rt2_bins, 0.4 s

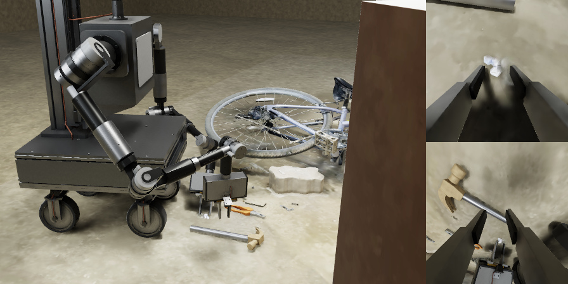R 410 -192 130, -3 10 -99, -94 -35 -1, 26. L 311 31 18, -5 -59 -81, -100 8 0, 34. Camera 535 -1711 970, -10 93 -34, 99 11 0

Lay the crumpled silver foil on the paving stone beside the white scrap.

0 128 128 128 128 128 128 172 128 128 126 126 129 129 224
